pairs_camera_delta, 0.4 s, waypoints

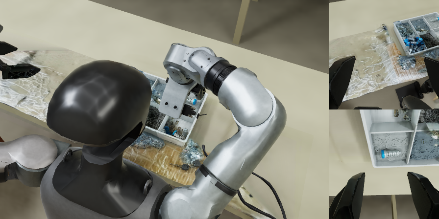R 59 -42 765, 17 30 94, -88 -39 28, 47. L -287 -102 655, 58 -14 80, 72 55 -43, 82. Camera 715, 0 -57 -82

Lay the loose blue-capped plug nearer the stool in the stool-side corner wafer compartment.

R: position x=-1 y=-1 z=-1 rotation rx=+0.0 ry=-0.2 rz=+0.2 grip=+1
